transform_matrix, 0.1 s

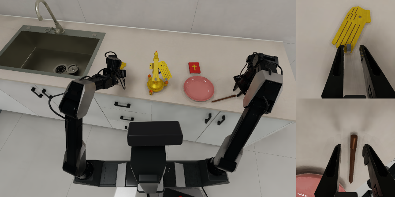R 346 -477 37, 4 -1 -100, -97 -25 -4, 29. L 518 178 44, 80 0 -60, 0 -100 0, 24. Camera -115 -7 798, 50 1 -87, -2 -100 -2
right matrix: 0.251 -0.967 0.042 0.346 -0.968 -0.252 -0.009 -0.477 0.019 -0.039 -0.999 0.037; gripper: 0.029
left matrix: 0.605 -0.001 0.796 0.518 -0.002 -1.000 0.000 0.178 0.796 -0.001 -0.605 0.044; gripper: 0.024

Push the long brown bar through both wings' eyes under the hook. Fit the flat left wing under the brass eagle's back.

right matrix: 0.243 -0.968 0.058 0.344 -0.970 -0.244 -0.009 -0.478 0.023 -0.054 -0.998 0.027
left matrix: 0.610 0.001 0.792 0.522 -0.002 -1.000 0.003 0.179 0.792 -0.003 -0.610 0.032
